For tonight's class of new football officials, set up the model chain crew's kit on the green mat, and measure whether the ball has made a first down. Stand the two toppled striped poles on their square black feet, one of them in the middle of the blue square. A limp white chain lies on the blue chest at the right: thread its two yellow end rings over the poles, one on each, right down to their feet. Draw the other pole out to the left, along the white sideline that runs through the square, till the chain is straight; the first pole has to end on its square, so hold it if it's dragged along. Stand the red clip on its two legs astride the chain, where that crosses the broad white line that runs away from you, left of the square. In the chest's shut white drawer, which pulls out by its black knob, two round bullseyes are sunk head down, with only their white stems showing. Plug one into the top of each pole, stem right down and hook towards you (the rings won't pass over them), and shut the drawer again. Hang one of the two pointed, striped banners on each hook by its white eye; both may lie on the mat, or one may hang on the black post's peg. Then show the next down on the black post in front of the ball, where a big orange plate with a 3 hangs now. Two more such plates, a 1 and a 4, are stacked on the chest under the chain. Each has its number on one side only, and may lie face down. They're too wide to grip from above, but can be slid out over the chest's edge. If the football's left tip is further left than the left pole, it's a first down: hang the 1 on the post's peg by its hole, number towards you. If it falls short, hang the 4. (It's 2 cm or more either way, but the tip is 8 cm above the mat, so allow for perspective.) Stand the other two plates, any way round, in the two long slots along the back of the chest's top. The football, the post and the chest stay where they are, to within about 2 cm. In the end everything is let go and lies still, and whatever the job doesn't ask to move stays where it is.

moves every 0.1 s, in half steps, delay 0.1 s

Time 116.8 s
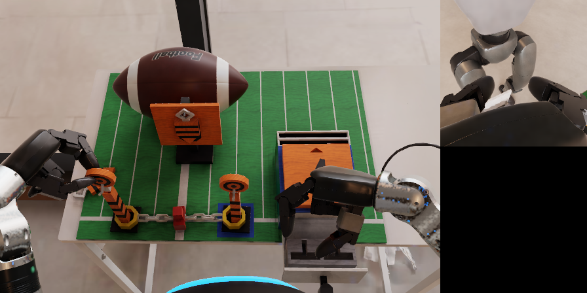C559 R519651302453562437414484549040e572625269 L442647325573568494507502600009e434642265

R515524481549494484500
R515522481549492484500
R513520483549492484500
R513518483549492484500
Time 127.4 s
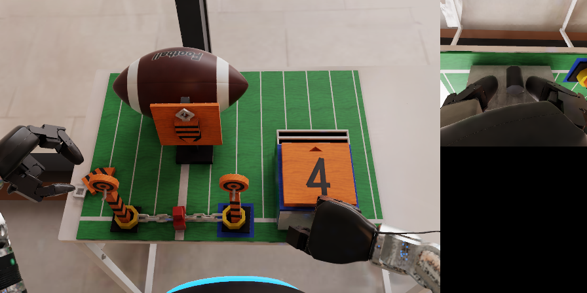C559 R529675313494589546400495496033e572633260 L434646326572569494507501600036e431639266

R500498502500500500505 L500500500500500500505
R500500500500500500505 L500500500500500500505
R500478500500500502505 L490520508498486504509
R500458498498502504500 L477540517496472508509
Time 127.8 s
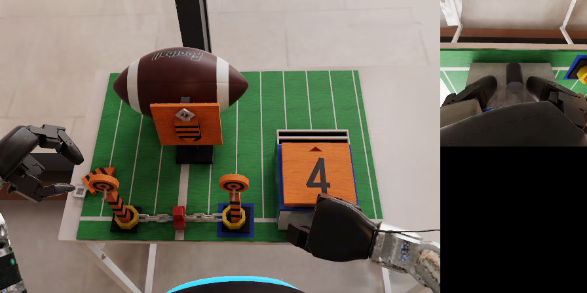C559 R529674314494588546400495497034e572632260 L434646326572569495506501600036e432639266

R500450496494506510500 L471560525491460512512
R498458494489510518500 L475568529491458514511
R500470494485516527500 L479574531491456514514
R500476494482518533500 L478576533491456516512
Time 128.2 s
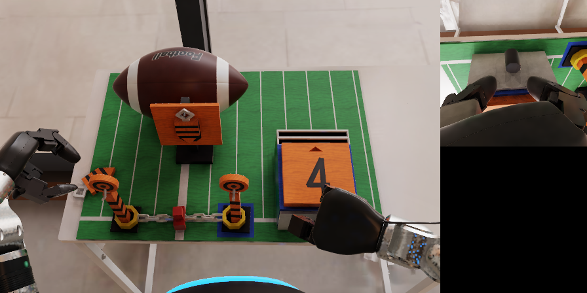C559 R529667313490590543401488501035e574629259 L430654331568572509485503599042e434642266

R504478494480522537500 L479578531489456516514
R508478496480522537500 L481578531489456518512
R510478498482524539500 L483576529491458518511
R510476498482522539500 L483576527491458518509
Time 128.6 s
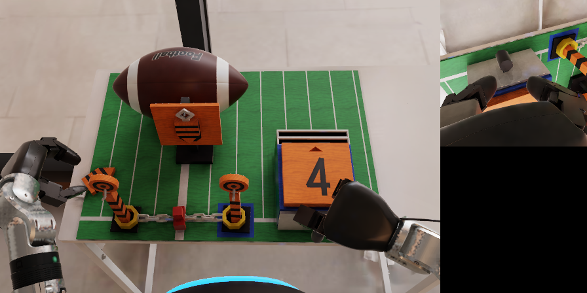C559 R529663312475590535406468516035e574629257 L427667336559578522459505591049e440644269

R512476501482522539500 L485570523491460518508
R512476501482522539500 L487566519491462518507
R514478501482522539500 L489550512493472516506
R514478501482522539500 L494536506493480512506
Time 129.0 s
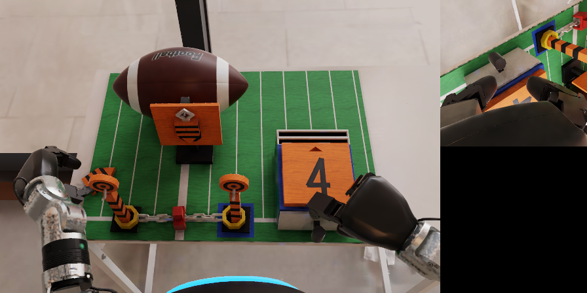C559 R530659312461587530417452529035e575629254 L425677340547582531440504580052e445645273

R514476503482522539500 L496518502496490508506
R514476503482522539500 L500508502498498506506
R514478501482522541500 L502502502498502506505
R514478501482520541500 L504500502500502504505
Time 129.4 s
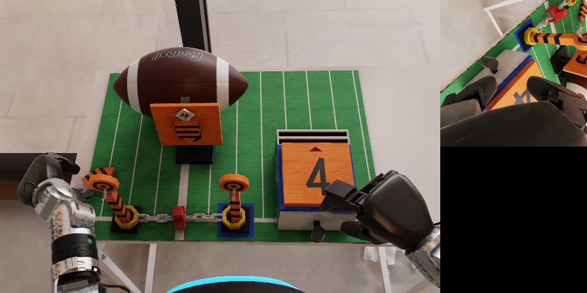C559 R533655313444578528437438547035e575629251 L424682340542585533433504574053e447644275

R516478501482520541500 L504498502500502504505
R518478503482520539500 L504498504500504504505
R518480501482520541500 L504498502498504504505
R518480501484520541500 L504500502498502502505
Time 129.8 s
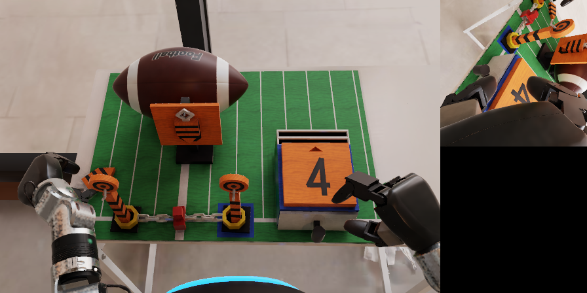C559 R535651313429565528460431560035e574629249 L424681340541585533433503574053e447644276

R520480501484518541500 L502500502500502502505
R522480501484518541500 L502500500500500500505
R522482501484518541500 L502500500500500500505
R524484499484518541500 L500500500500500500505
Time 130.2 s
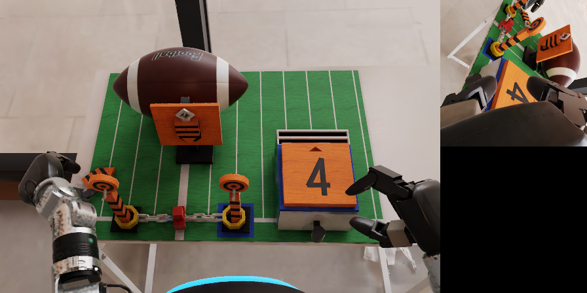C559 R539647313419549531485430570035e574630246 L424681341541585533433503574053e447644276

R522482499484518541500 L500500500500500500505
R522482497484516541500e491510478 L500500500500500500505
R522482497486516543500e491510478 L500500500500500500505
R524482499486516543500 L500500500500500500505
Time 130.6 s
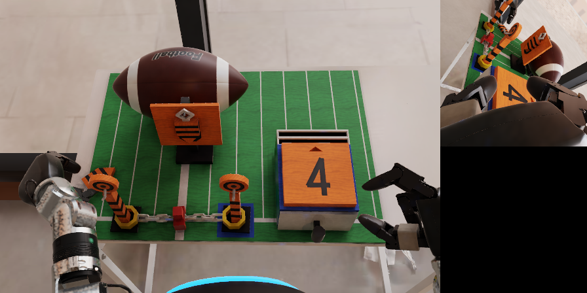C559 R543644313412531536510436577035e573631243 L424681341541585533433503574053e447644276

R524484499486514541500 L500500500500500500505
R522486499484512543500 L500500500500500500505
R522486499484512543500 L500500500500500500505
R524486499484512543500 L500500500500500500505
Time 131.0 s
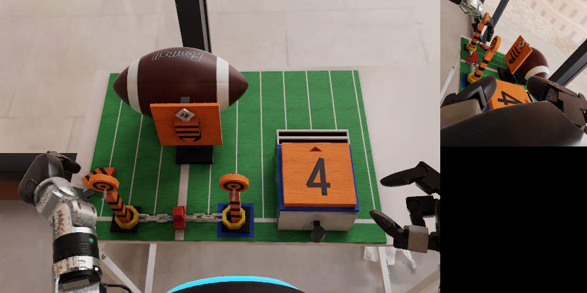C559 R547642314410511543531448580035e572631241 L424681341541585533433503574053e447644276

R524486497486512543500 L500500500500500500505
R524488497486512543500 L500500500500500500505
R526488497488510543500 L500500500500500500505
R526490499488510543500 L500500500500500500505
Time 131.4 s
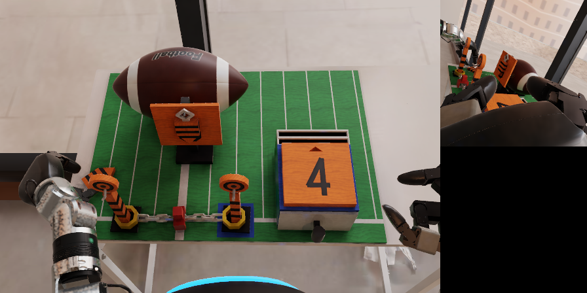C559 R551639314413491549549466580035e572631239 L424681341541585533433503574053e447644276

R526492497488510541500 L500500500500500500505
R522494497488510536500 L500500500500500500505
R518496495491508530500 L500500500500500500505
R516498495493506528500 L500500500500500500505
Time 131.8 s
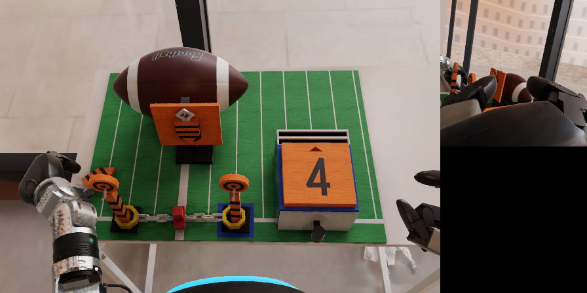C559 R556638314421474556560484578035e572631237 L424681341541585533433503574053e447644276

R516498495493506528500 L500500500500500500505
R514500495493504524500 L500500500500500500505
R510500494493504520500 L500500500500500500505
R508500494493502516500 L500500500500500500505
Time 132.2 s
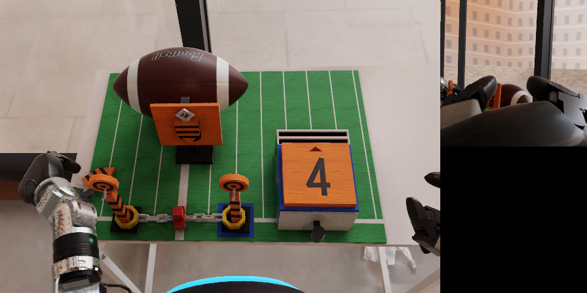C559 R559637314428464560565497576035e571631236 L424681341541585533433503574053e447644276

R504502494496502510500 L500500500500500500505
R500502496e494506492 L500500500500500500505
R498502496 L500500500500500500505
R498502496 L500500500500500500505
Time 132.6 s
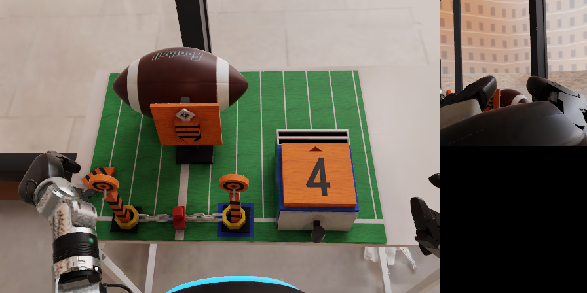C559 R560637313432460562566504575035e571631235 L424681341541585533433503574053e447644276

R496502496 L500500500500500500505
R496502496 L500500500500500500505
R498502498 L500500500500500500505
L500500500500500500505
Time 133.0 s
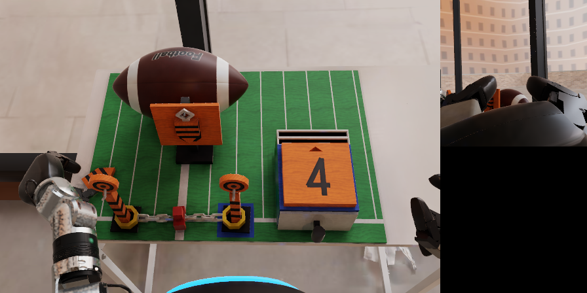C559 R560637313432460562566504575035e571631234 L424681341541585533433503574053e447644276

L500500500500500500505
L500500500500500500505
L500500500500500500505
L502506500500500500505
L502512502500500500505
L504516504500500500505
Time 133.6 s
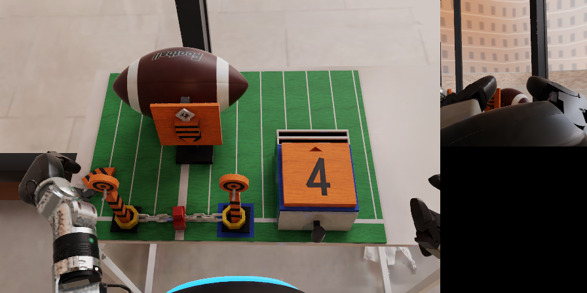C559 R560637313432461562566503575035e571631234 L424682341540586533433503574053e447644276

L506516504500500498505
L508516504502500498505
L506516504502500498505
L506516504502500498505
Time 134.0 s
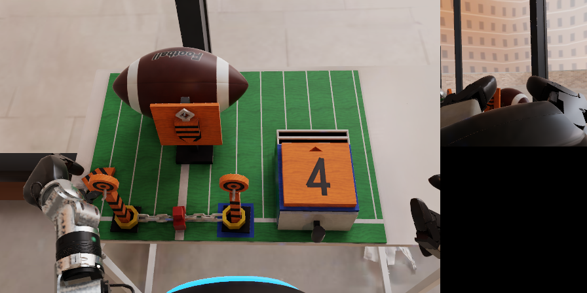C559 R560637313432461562566503575035e571631234 L425685341540586532433503575053e448644277

L506516504500500498505
L506516504500500498505
L504514502500500498505
L504514502500500498505
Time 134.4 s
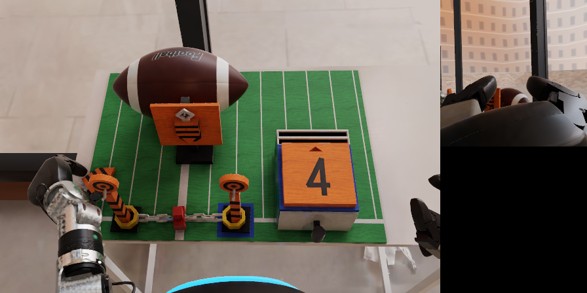C559 R560637313432461562566503575035e571631234 L426687342540586532434503575053e448643278

L502512502502500498505
L500500500500500500505
L500500500500500500505
hold
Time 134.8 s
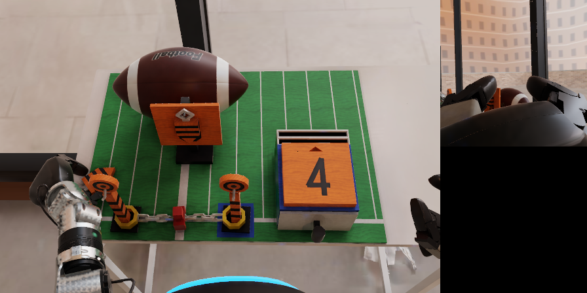C559 R560637313432461562566503575035e571631234 L425688342539586533434502575054e448642279

hold
hold
hold
L502500500
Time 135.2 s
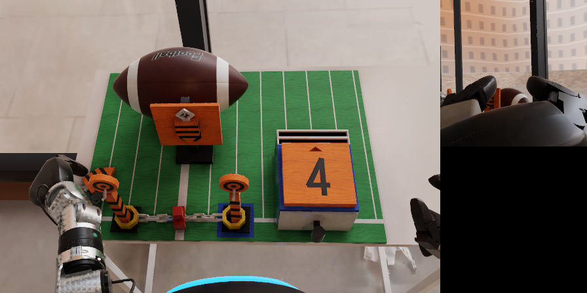C559 R560637313432461562566503575035e571631234 L425688342539586533434502575054e448642279

L504500498500500498500
L502500498500500498460
L502502498500500498460
L500504498500500498460
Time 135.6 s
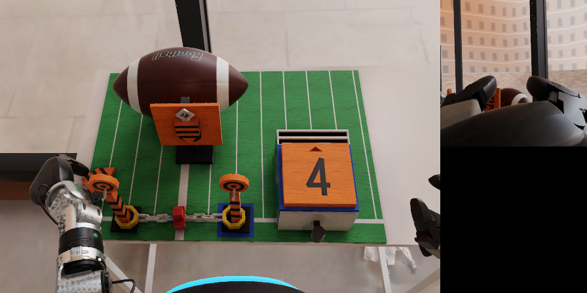C559 R560637313432461562566503575035e571631234 L426688342540586533434502575048e448642279

L500504498500500498465
L500504498498500498465
L502502496498500498465
L502504496
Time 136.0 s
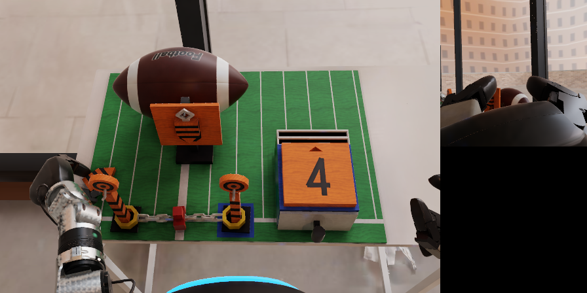C559 R560637313432461562566503575035e571631234 L426688343540585533434502575038e448642279

L500502498
L500484496500500500490
L500466496502502502490
L498460490507506512490
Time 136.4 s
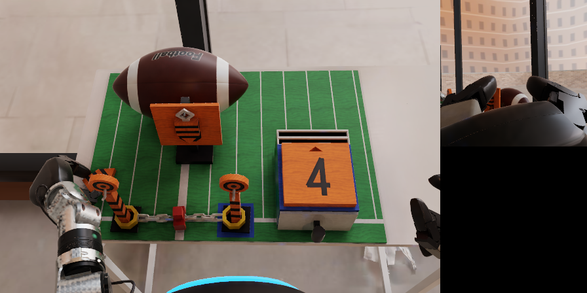C559 R560637313432461562566503575035e571631234 L426687341541585532434504575038e448643277

L496456490513514521490
L497466478519520529490
L495468470525524533490
L496466462528528537490
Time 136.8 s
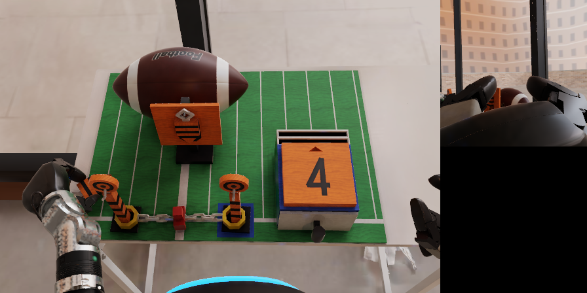C559 R560637313432461562566503575035e571631234 L425684336535588534439494579038e447648269

L498460458530528539490
L500456452530528539490
L502454448530526539490
L504452448528526539490
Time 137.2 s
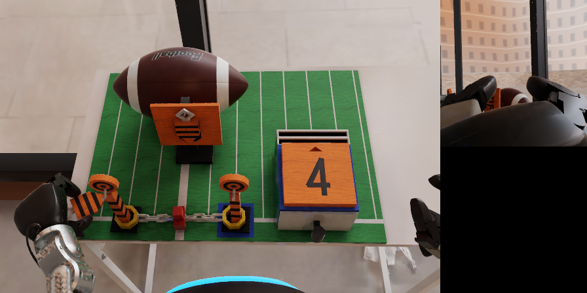C559 R560637313432461562566503575035e571631234 L424681327522589541456472585038e446652253

L506454448528526539490
L510458454526528539490
L514462457526528539490
L520466465524528539490
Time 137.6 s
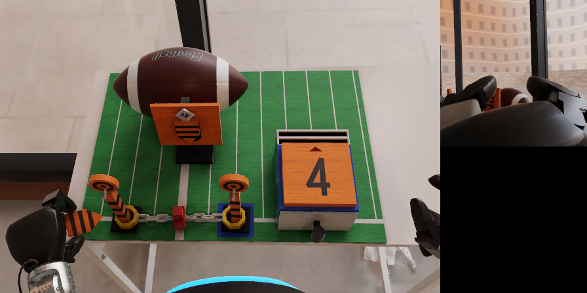C559 R560637313432461562566503575035e571631234 L425676317510586550477453585038e444651240

L521470469522528537490
L523474477520530537490
L523478479520532537490
L523482485518532535490
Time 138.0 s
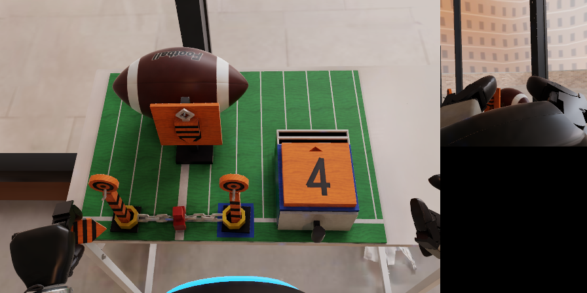C559 R560637313432461562566503575035e571631234 L429672312501581559503441581038e442649233

L521486485516532535490
L517490487515532533490
L515492487515532533490
L511492486515530533490
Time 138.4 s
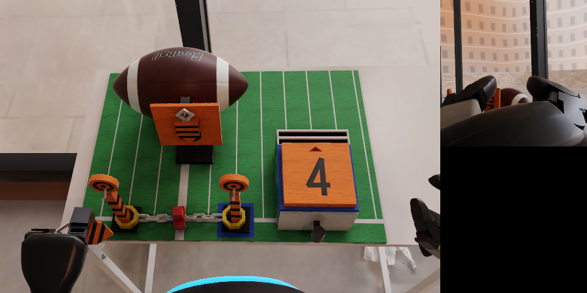C559 R560637313432461562566503575035e571631234 L434669311499574567531437571038e439646231

L511492484515530533490
L511490484513532533490
L513490487513534531490
L515488489513534529490
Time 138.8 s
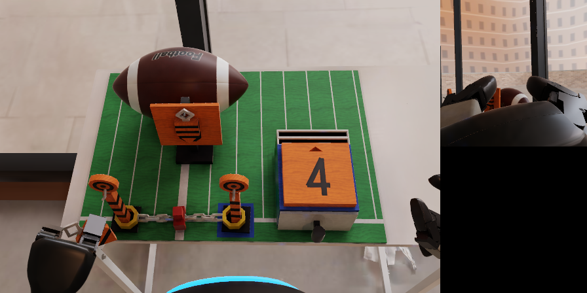C559 R560637313432461562566503575035e571631234 L437667310499568573556440557038e435643232

L516486491513536527490
L518482497513536527490
L520482503511538527490
L520482509509536524490
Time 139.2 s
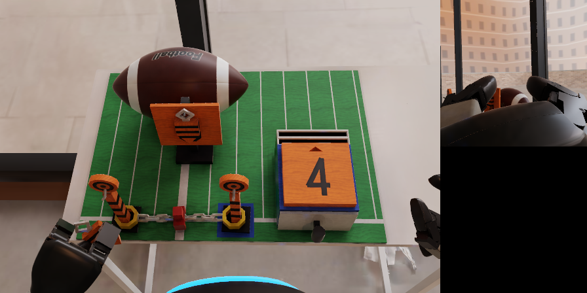C559 R560637313432461562566503575035e571631234 L441665309505563578577447537038e431640234

L516484511507532522490
L510488508505522518490
L507486512507522520490
L507482518507524524490
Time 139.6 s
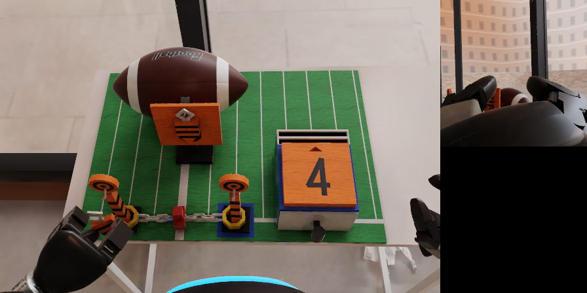C559 R560637313432461562566503575035e571631234 L445662312512560579588457519038e427638239

L503484518507520522490
L499488512503514516490
L494494506502506508490e487484511
L492494502e490486506
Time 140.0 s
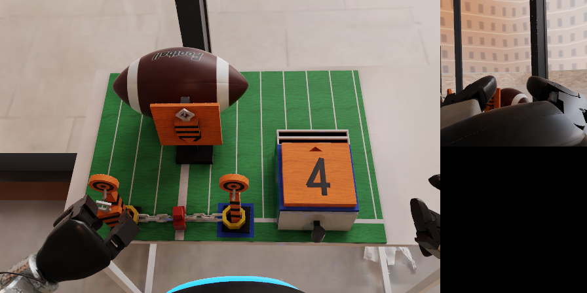C559 R560637313432461562566503575035e571631234 L447660314515560579594468506038e425636243

L492494502
L492490504504496496490
L492490504
L492488504
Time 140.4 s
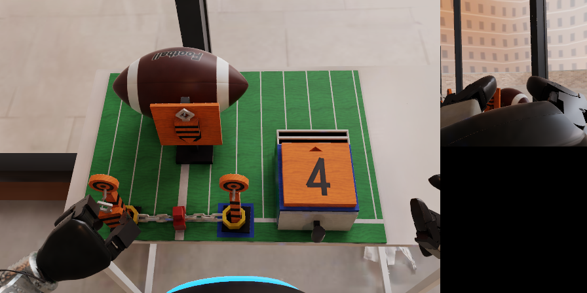C559 R560637313432461562566503575035e571631234 L447661314515561578595469505038e424635244

L492490504
L494494502
L496498500
hold
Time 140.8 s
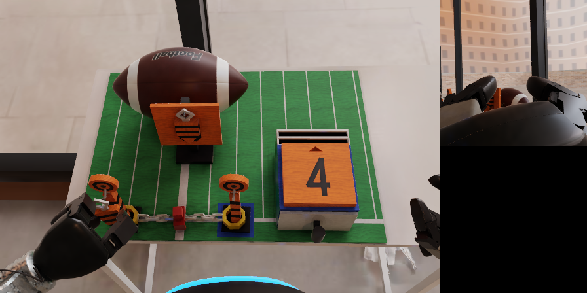C559 R560637313432461562566503575035e571631234 L447660315515559579595468506038e424635244

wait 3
L502500498
L502500496
L504502500
L504502506
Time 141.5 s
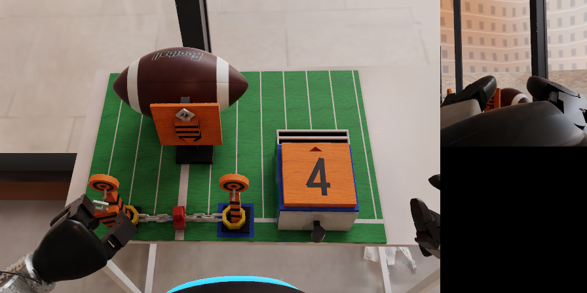C559 R560637313432461562566503575035e571631234 L446660314515559579594468507038e424635244

L503504512
L503510514
L506510510e495494516
L506512508e495494516
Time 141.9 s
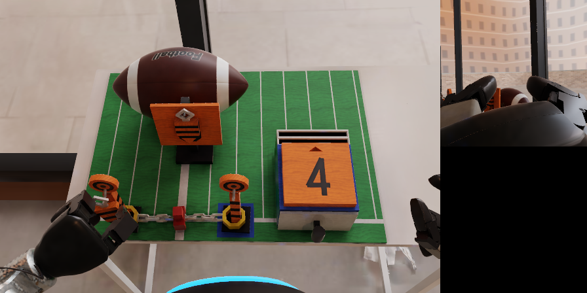C559 R560637313432461562566503575035e571631234 L446660316514559580595468507038e424635245

L506510508
L506512510
L504512510
L504516508
